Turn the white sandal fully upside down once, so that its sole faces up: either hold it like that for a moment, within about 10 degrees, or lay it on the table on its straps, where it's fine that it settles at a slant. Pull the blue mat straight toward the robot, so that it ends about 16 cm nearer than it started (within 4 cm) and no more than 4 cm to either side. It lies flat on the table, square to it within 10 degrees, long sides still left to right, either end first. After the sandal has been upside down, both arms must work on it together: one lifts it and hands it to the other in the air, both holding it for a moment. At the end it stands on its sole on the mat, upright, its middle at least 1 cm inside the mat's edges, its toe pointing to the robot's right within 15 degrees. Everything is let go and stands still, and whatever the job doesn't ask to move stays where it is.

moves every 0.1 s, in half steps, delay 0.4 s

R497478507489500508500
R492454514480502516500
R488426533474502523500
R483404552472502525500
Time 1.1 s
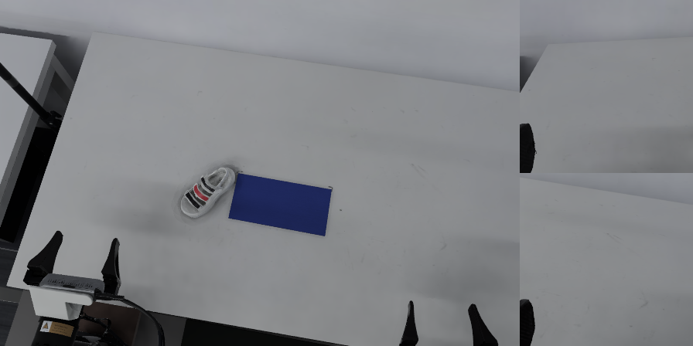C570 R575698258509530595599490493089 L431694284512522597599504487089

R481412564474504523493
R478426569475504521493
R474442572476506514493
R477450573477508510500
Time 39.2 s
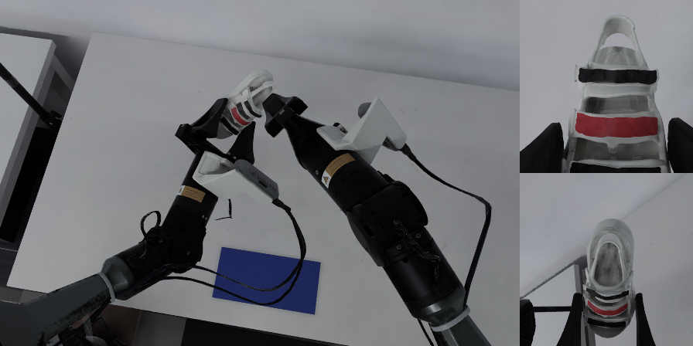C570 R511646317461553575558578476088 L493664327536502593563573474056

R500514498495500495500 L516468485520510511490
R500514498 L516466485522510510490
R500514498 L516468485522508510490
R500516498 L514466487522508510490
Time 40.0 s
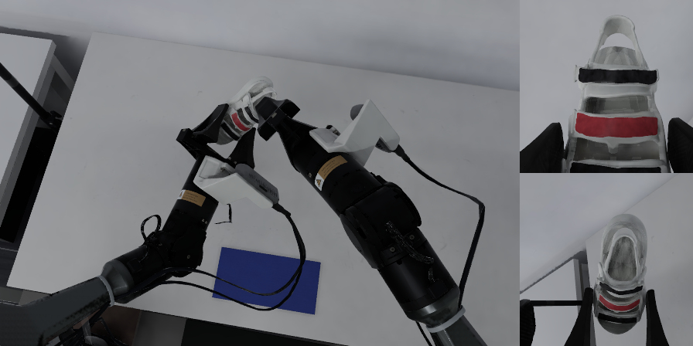C570 R509646316460554574559577475088 L493666326537504593562573472056

L504496497
hold
hold
hold
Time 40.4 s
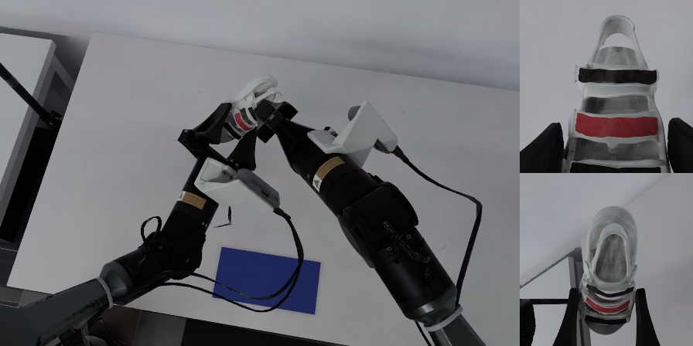C570 R509648315461556573560576475088 L495662325539499592560577476056

hold
R496508521504504501500
R489516543511508502500
R483522564513510504500
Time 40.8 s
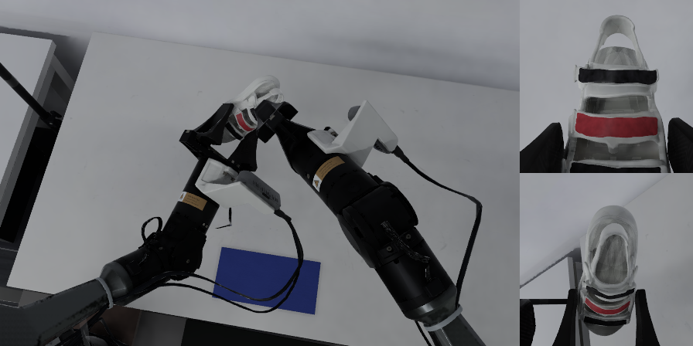C570 R509648315461556573560576475088 L495662324540498592559577476056

R478522569515510503500
R483512550513506504500
R483502540511504504500
R484496535509502504500
R484496533509500503500
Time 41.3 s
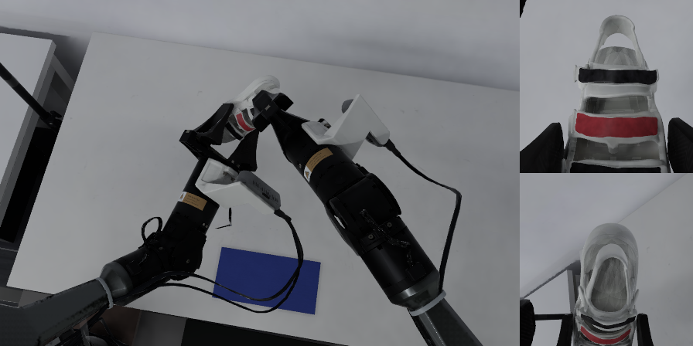C570 R508652322465554577559576474088 L495662324540498592559577476056

R487496529509498503500
R490490524507498503500
R495486519507500503500
R497482517507500503500
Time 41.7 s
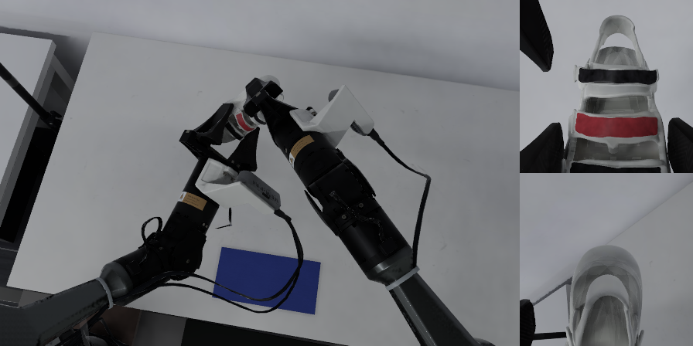C570 R505657330467552579558577474088 L495662324540498592559577476056

R497484515507500503500
R499484514507500503500
R499482514507500505500
R500478512507500505500
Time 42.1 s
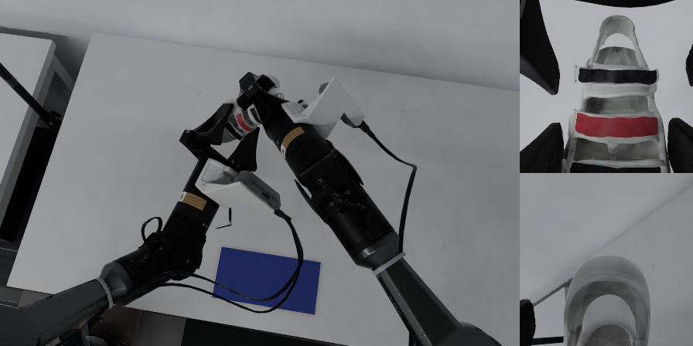C570 R503660333467552579559577474088 L495662324540498592559577476056

R503474508509500504500
R505472503509500504500
R504470501507500505460
R504472499507500503460
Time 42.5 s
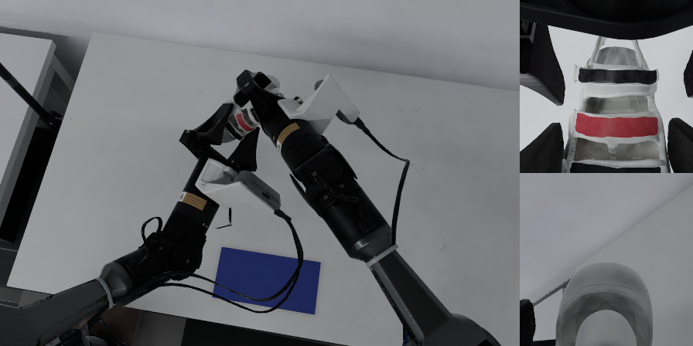C570 R502662336467552579559576473088 L495662324540498592559577476056

R506474499507500503460
R504476499507500503460
R506480499504500501460
R506482499504500501460
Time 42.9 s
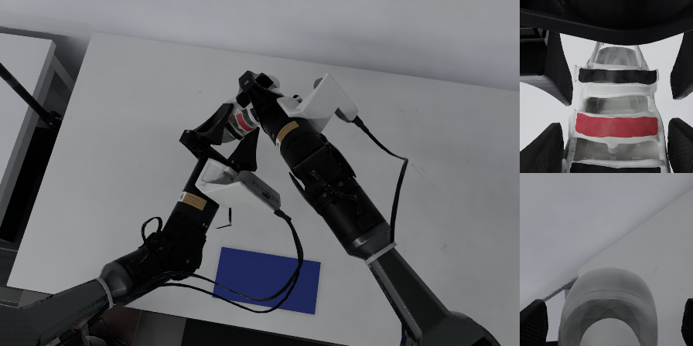C570 R502661336467552579558577474064 L495662324540498592559577476056

R506482499504500501460
R504484499
R504486499
R504488499
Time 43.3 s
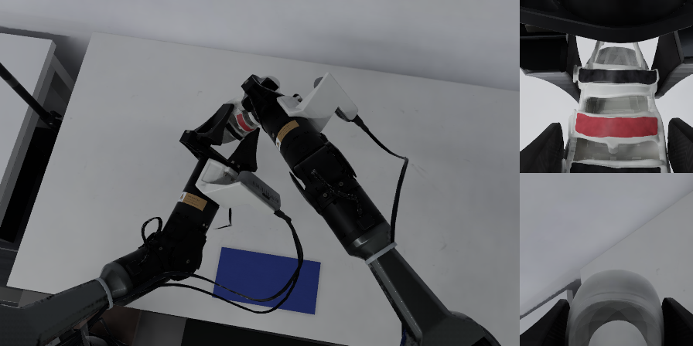C570 R501661337467551579558577475048 L495662324540498592559577476056

R504490501 L502504502
R502492502 L500504502
R502494502 L500506502
R500494502 L500506502
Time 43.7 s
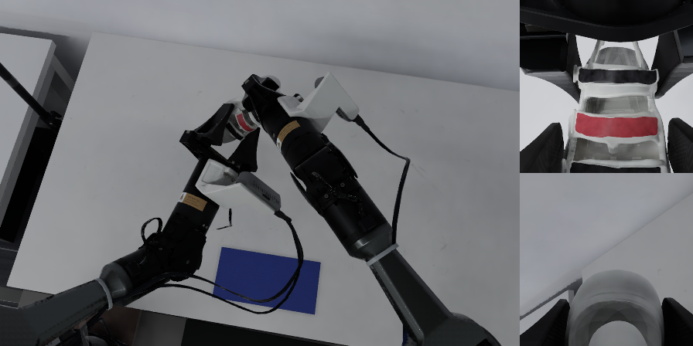C570 R502660336467550580558578475048 L495661324540497591559578477056

R500496502 L500506502
R500496502 L500506502
R500496502 L500506502
R500496502 L500506502
R500496502 L500506502
R500496500 L500504502
L500506502
R500496502 L500506500
L500504500
L500504500
hold
L500504500
L500504500498500500533
L500504500498500500533
L500504500500500502526
R490520492493498497490 L505494495505502507507
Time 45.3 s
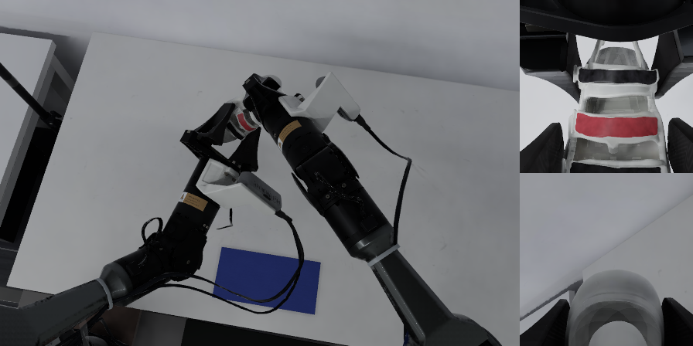C570 R502660336467550580558578475048 L496661324541497591559578477056

R486534492491498496490 L507490495508502509500
R486532492491498496490 L507490495507502507500
R491532494491498496490 L505490495507502505500
R493528495493498497490 L505492495505502503500
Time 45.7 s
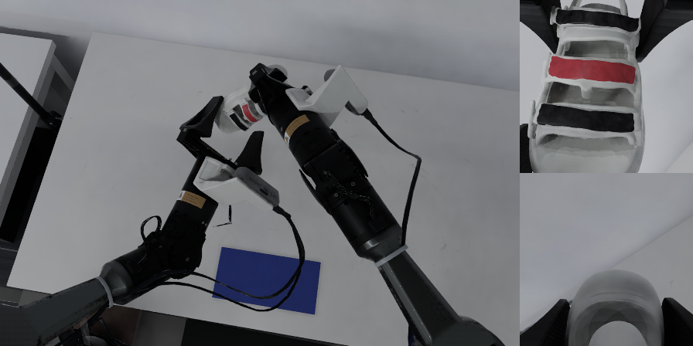C570 R504654338466546582556580478048 L494663325539499592562574475088

R498522498 L503492495
R502512500 L491496475
L480498455
L468498437
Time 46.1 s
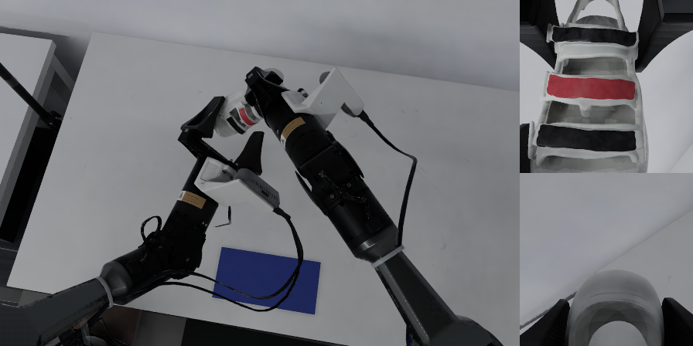C570 R502656337466547581557579478048 L494663325539499592559577476088

L459498432
L444494459501490494500
R502496502 L431492488501484494500
R500496502 L424490516501478494500
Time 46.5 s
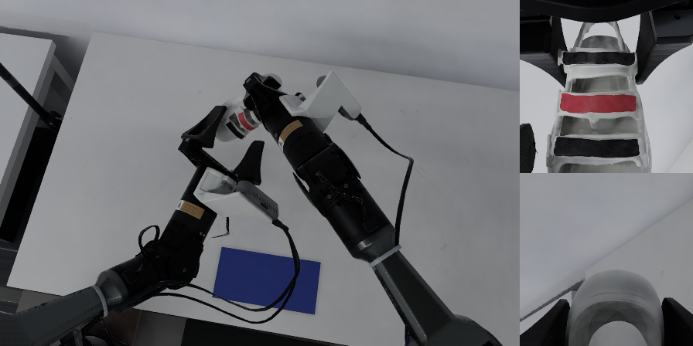C570 R502659336466549580558578477048 L494663320541499591557578475088

R500496502 L420490531501476496500
R500496500 L418492539502474498500
L417494537502474498500
R492518491498492488490 L419494533502474498500
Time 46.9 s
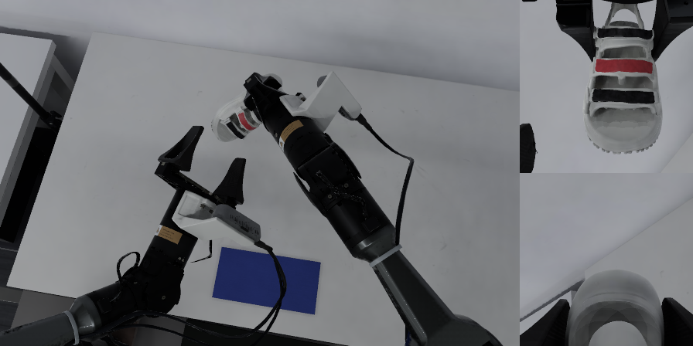C570 R502659336466549580558578476048 L486661313537496593560577479088

R485538482496484476490 L418492531502474498500
R479556473494478467490 L416494527502474498500
R476572466493474461490 L415494525502474498500
R477578462490470457490 L414496522502474498500
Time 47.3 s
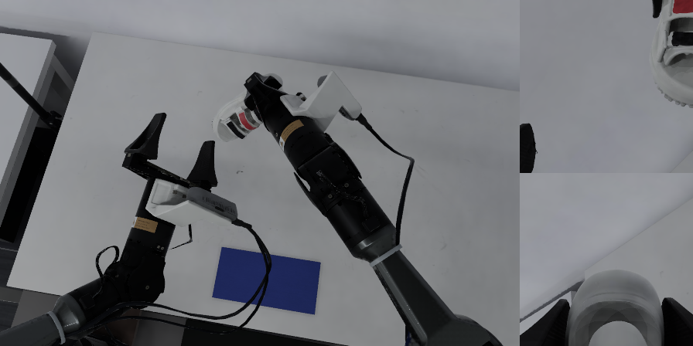C570 R502659336466549580558578477048 L473658318524493597564576489088

R476580460490468457490 L414496520502474498500
R478578457489468459490 L413496516502474498500
R482576457489468461490 L413496512502474498500
R481576453489466461490 L414496507502476498500
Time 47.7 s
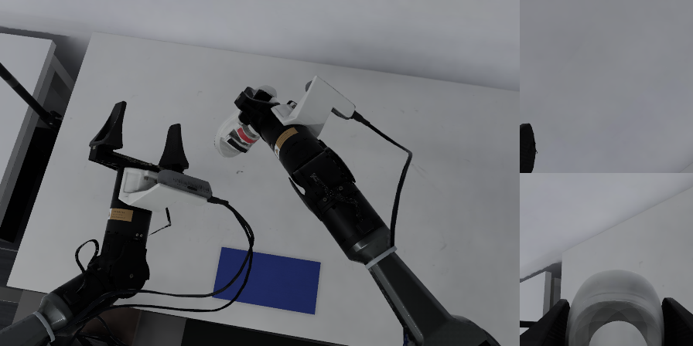C570 R500666333465556575573567484048 L460655322510490599567574501088

R483576450489466461490 L414498505502476498500
R484576448489464461490 L417498503500476498500
R486576448487464462490 L421500500500476498500
R488576445487462464490 L422500498500476498500
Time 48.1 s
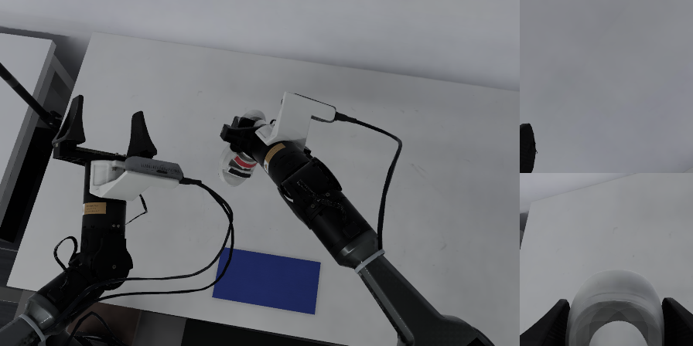C570 R497676327465565567587549498048 L446653324495487599567573513088

R490576443487462464490 L420502494500476498500
R491574439486462466490 L447508497498484500500
R493574438486462466490 L474512501496492501500
R495574436484460466490 L495514505
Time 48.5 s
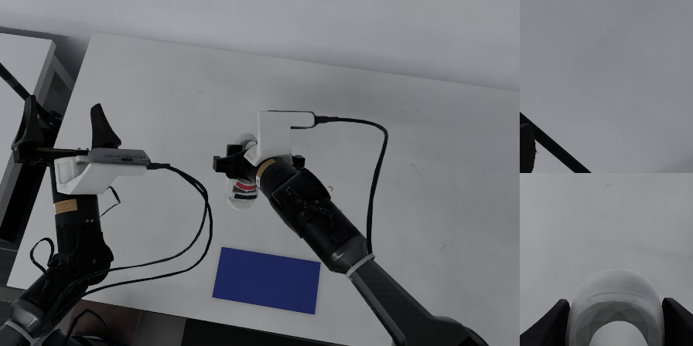C570 R495685320466574558594532515048 L431650324480484597566571525088

R496574434484460466490 L497514507
R498572431484458468490 L499516506
R501572429482458469490 L499516508
R503570426482458469490 L501514508
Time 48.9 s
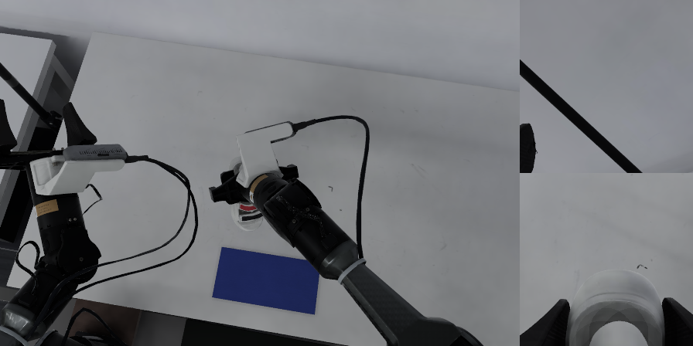C570 R493694312467581548592516536048 L423648323472483594564570532088

R505570426480458469490 L501514508
R507570424481456471490 L503512508
R510570421481456471490 L505510505
R511568417479456471490 L505504503
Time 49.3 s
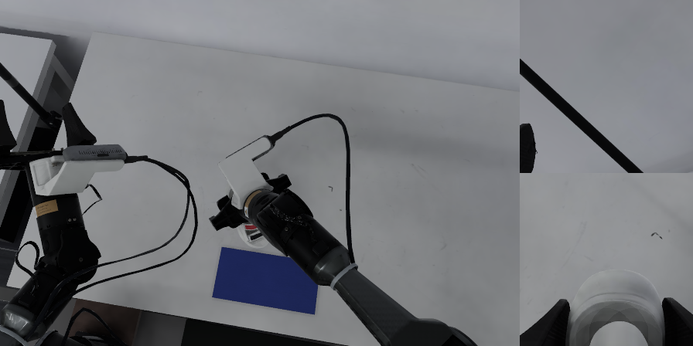C570 R492701304469587539583505556048 L423648323471483594564570532088

R513568416477456472490 L502502502
R515566414477456474490
R517566412475454474490
R520564409475454474490
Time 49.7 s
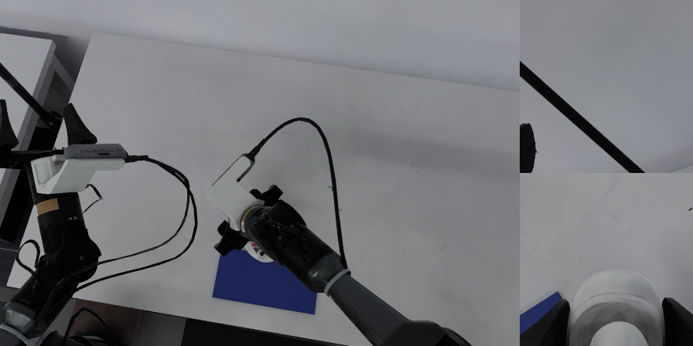C570 R492708296472592529566497575048 L423650323471485595564571531088

R522562409473454474490
R523564415473460476490
R523564425476470480490
R522562433476478482490
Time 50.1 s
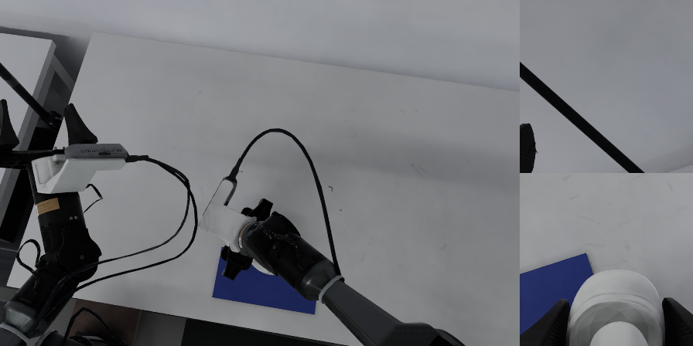C570 R492714288475595519544494589048 L423650323471485595564571531088

R522552441479484484490
R518548454479492487490
R517546458482496489490
R517546460482500489490
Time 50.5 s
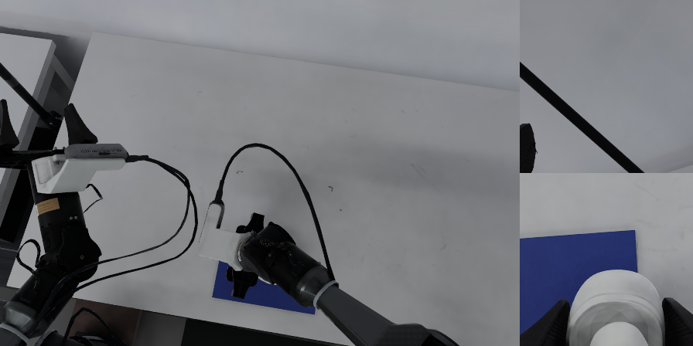C570 R493720280479597510524495597048 L423650323471485595564571531088

R518546462482500489490
R518544462482500489490
R518544462482500489490
R517540460482502489490
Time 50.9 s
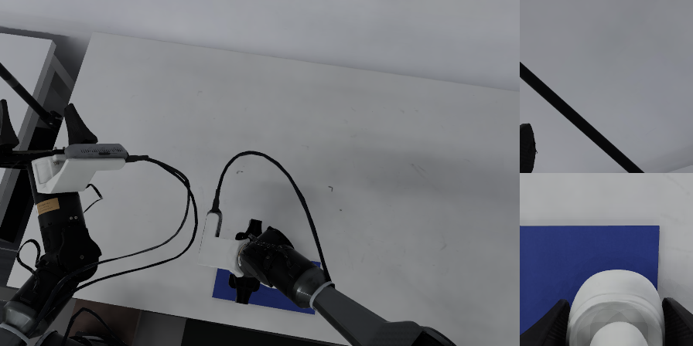C570 R494724279480598508518496598048 L423650323471485595564571531088

R517534460482502489490
R519528460482502489490
R519526460482502489490
R519526460482502489490
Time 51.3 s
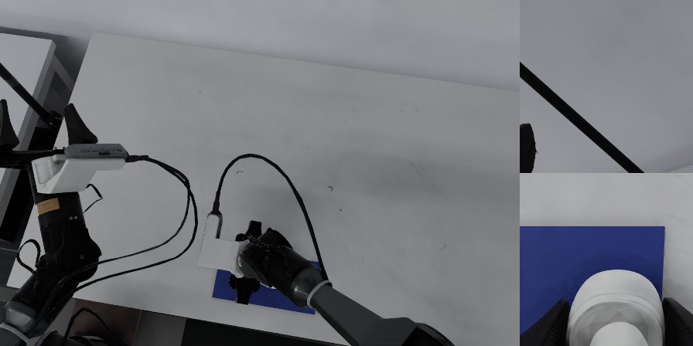C570 R494727279480598507518496598048 L423650323471485595564571531088

R517526460482502489490
R518522466484502491490
R514516475488500492490
R510508486493500495490
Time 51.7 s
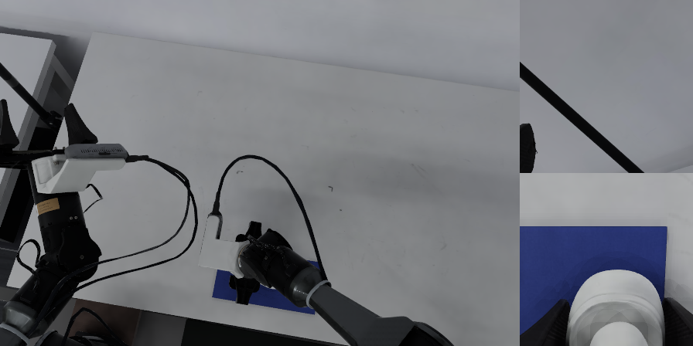C570 R494728278481598507518496598048 L423650323471485595564571531088

R505504493
R503500495
hold
hold
